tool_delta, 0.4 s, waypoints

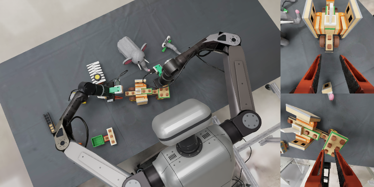R 113 1116 279, -11 99 -7, 87 13 47, 24. L -120 1189 250, 63 78 5, 8 0 -100, 44. Camera 1281, 0 98 21, 100 0 0

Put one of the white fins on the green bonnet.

R511460477505513449499 L501499503500500500501
